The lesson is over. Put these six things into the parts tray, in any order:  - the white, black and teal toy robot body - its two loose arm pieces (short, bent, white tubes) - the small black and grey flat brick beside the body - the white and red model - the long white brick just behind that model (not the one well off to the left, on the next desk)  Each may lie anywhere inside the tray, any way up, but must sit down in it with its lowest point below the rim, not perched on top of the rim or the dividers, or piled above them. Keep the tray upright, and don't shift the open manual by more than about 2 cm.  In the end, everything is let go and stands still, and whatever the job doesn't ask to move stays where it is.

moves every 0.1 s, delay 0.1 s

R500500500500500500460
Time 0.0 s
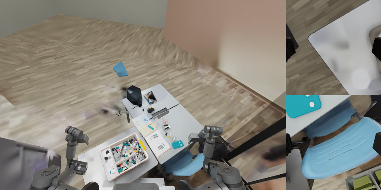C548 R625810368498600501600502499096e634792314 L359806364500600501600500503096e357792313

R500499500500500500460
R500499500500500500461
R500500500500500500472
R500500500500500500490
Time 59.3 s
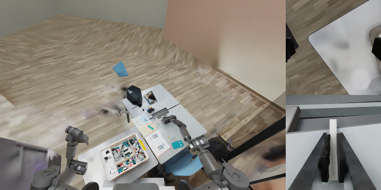C548 R567855467469572562589500545007e607769347 L359806364500600501600500503096e357792313

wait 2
R498488508502500500500
R496476516503500501500
R498464511
R500454503
R497451495502496500500
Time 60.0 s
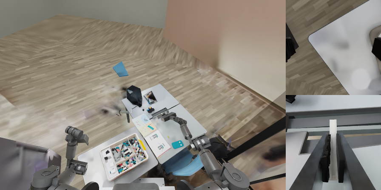C548 R565842471468570563589501545007e611768347 L359806364500600501600500503096e357792313

R488449491502492501500
R480455484503488502500
R473459478504484504500
R473470477503483504500
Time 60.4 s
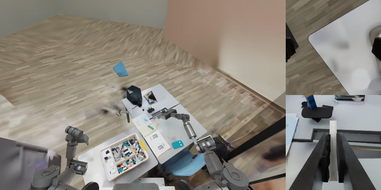C548 R558821465456567560581501558007e622772345 L359806364500600501600500503096e357792313

R475475480503483504500
R487487490502491503500
R498497498e496502498
hold
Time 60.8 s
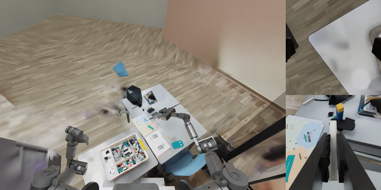C548 R550813459443563553570502572007e624773344 L359806364500600501600500503096e357792313

hold
hold
hold
hold
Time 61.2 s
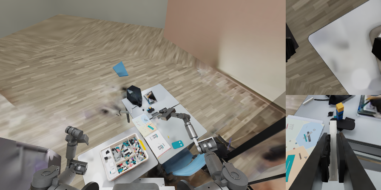C548 R550813459443563553570502572007e623773343 L359806364500600501600500503096e357792313

hold
R494502498499499499500e496499501
R476507491e489501501
R452512480498498499500e479503498
R430518468497497498500e469504497
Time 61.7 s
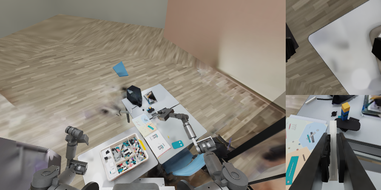C548 R543815456443564552569503572007e619774343 L359806364500600501600500503096e357792313

R413518458497496498500e461504495
R402516447498495498500e455504492
R394512436500494498500e452504489
R391507427501493500500e450502486
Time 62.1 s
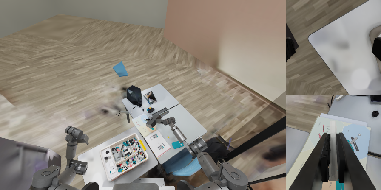C548 R505823436443567546565503576007e603775340 L359806364500600501600500503096e357792313

R392501419502492501500e449501483
R396496414503492502500e451499481
R404490413503492504500e454497480
R416486414503492505500e459497480
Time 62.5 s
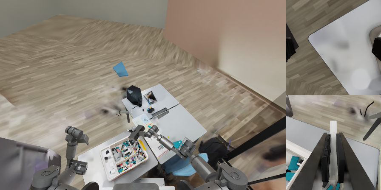C548 R461822401436564542557502582007e583775333 L359806364500600501600500503096e357792313

R429485420503493506500e465496481
R443486431503493505500e472496483
R459488447502494504500e479496487
R477492469501497503500e488498492
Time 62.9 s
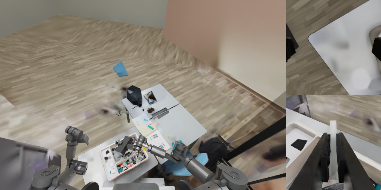C548 R433817370427557538548502588007e569774325 L359806364500600501600500503096e357792313

R492497489e496499497
R499500498
hold
hold
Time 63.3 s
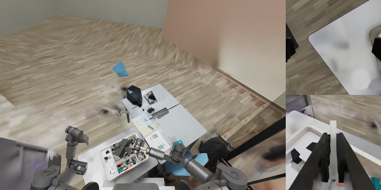C548 R430815364426556537546502589007e567774324 L359806364500600501600500503096e357792313

hold
R499506499e498500498
R496523497499499500500e495503492
R494541496498498500500e491505484
R497551497e488506479
R502552499500501499500e489506479
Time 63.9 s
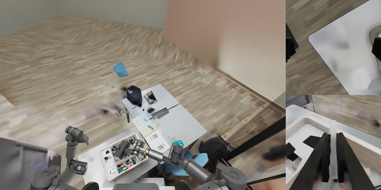C548 R428825364425556535545504589007e565775320 L359806364500600501600500503096e357792313

R506544501501502499500e490505481
R505527501e494503488
R502511500e498501495
hold
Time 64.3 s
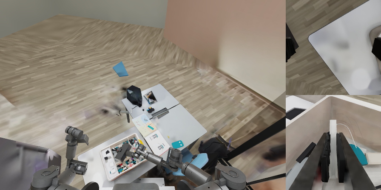C548 R430842364426556537546503589007e561777313 L359806364500600501600500503096e357792313

hold
hold
hold
R500500500501500500516
R500500500501500500516
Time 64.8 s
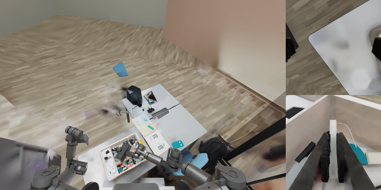C548 R430843365426556537546502589013e561777313 L359806364500600501600500503096e357792313

hold
hold
hold
hold
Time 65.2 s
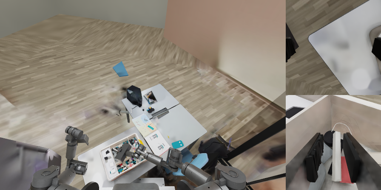C548 R430843365426556537546502589023e561777313 L359806364500600501600500503096e357792313

R500487500
R500475499
R501463501
R501454501e507506498
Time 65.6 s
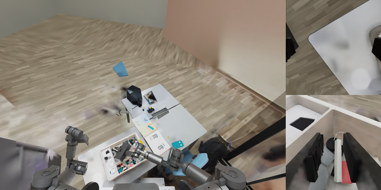C548 R430835364426556537546502589023e563778314 L359806364500600501600500503096e357792313

R509449502e512509498
R517449500
R528456501
R537459501
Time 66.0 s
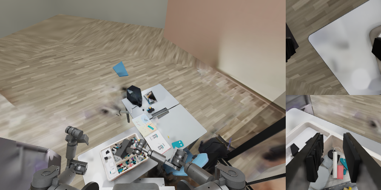C548 R435814363426556537546502589023e569781315 L359806364500600501600500503096e357792313

R538469502
R534475501
R518487501
R505497502
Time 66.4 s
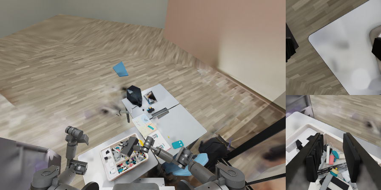C548 R449801364426556537546502589023e580785319 L359806364500600501600500503096e357792313

hold
hold
hold
hold
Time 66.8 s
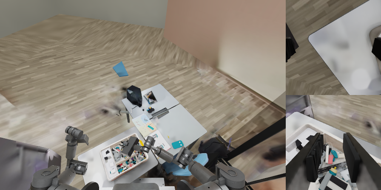C548 R449801364426556537546502589023e581785319 L359806364500600501600500503096e357792313

hold
hold
hold
hold
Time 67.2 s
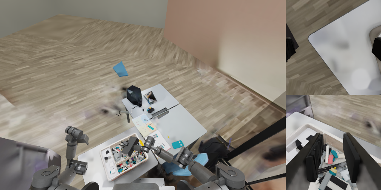C548 R449801364426556537546502589023e581785319 L359806364500600501600500503096e357792313

hold
hold
hold
hold
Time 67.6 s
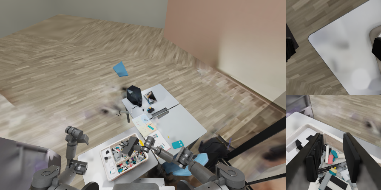C548 R449801364426556537546502589023e581785319 L359806364500600501600500503096e357792313

done
